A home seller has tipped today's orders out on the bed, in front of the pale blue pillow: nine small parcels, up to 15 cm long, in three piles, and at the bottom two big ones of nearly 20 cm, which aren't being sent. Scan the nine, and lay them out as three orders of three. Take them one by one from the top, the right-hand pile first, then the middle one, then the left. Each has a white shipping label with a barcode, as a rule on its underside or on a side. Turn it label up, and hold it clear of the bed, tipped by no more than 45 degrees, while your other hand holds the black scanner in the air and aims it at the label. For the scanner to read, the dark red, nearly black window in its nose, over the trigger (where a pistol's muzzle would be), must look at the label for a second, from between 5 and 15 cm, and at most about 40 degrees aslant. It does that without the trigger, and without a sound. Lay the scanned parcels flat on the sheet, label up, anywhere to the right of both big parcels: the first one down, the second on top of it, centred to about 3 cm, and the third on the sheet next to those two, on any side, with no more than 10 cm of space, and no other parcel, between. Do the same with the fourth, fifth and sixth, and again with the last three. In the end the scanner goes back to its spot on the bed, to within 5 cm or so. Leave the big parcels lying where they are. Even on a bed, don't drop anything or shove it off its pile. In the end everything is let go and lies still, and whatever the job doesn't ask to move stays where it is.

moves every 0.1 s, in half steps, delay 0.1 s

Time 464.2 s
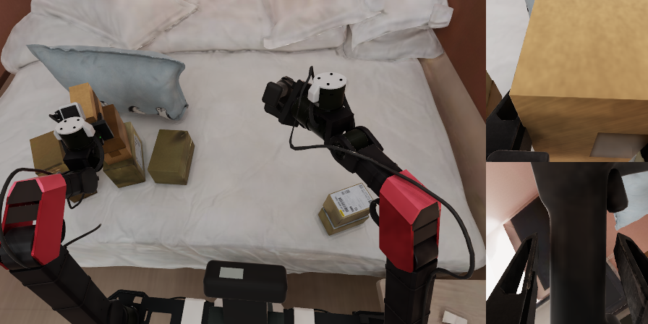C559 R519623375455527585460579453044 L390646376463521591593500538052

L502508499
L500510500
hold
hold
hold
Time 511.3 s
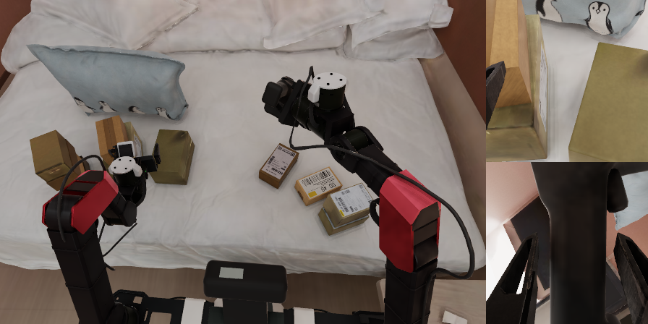C559 R519623375455527585460579453044 L415676371482523596598502518099

L441482499504488501500
L430478501504486501500
L449482501504490499500
L460486501504492499500
L462488500502492499500
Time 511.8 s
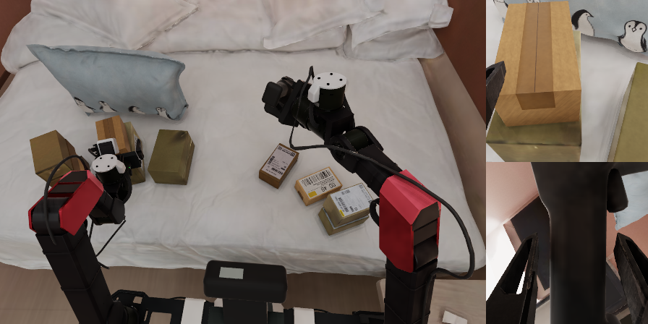C559 R519623375455527585460579453044 L403672371474520594596502527099

L462488500502492499500
L470488500504494499500
L477492500
L481494500502496499500
L481492500
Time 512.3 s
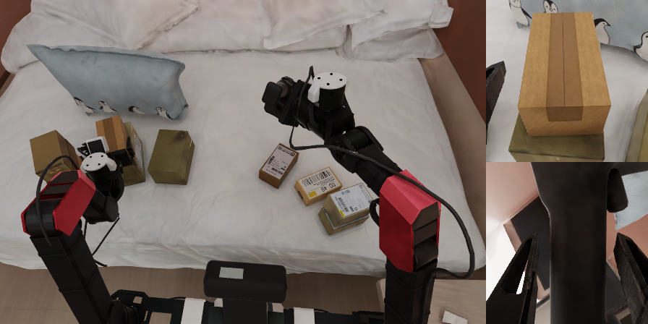C559 R519623375455527585460579453044 L396670372470518594595501531099

L484492501503496501500
L481494500
L484496501500496500500
L489496499
L496498499
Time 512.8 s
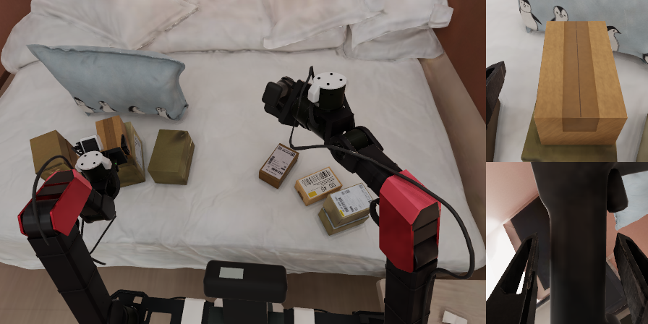C559 R519623375455527585460579453044 L392669372467517593594500534099

hold
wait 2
L494528513495498498500
L488554525490496497500
L490560525488496496500
L490560525492496496500
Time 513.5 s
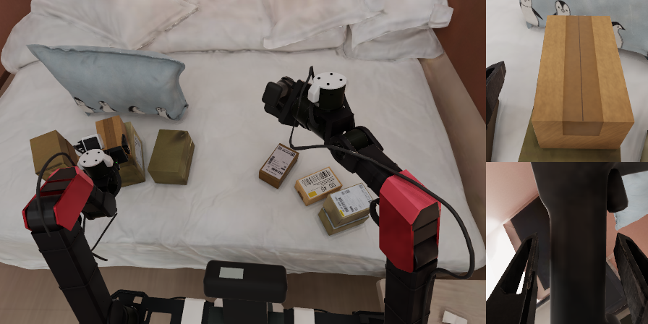C559 R519623375455527585460579453044 L391674375466520592594500535099

L488554527
L489558529
L488560525
L490544520
L493534515
